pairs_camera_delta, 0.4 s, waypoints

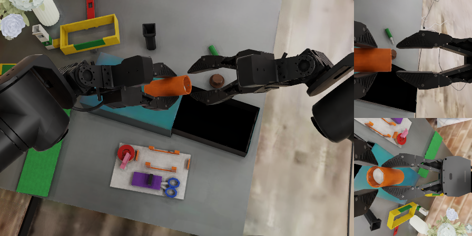R 42 -77 762, -75 8 66, -10 -100 0, 43. L -15 -70 788, 63 -6 77, 11 99 -1, 43. Camera 901, 0 -31 -95

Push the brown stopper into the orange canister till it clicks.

R: position x=+33 y=-5 z=-17 rotation rx=-0.5 ry=+1.6 rz=-1.0 grip=+1 | L: position x=+0 y=+0 z=+0 rotation rx=+0.0 ry=+0.0 rz=+0.0 grip=-12
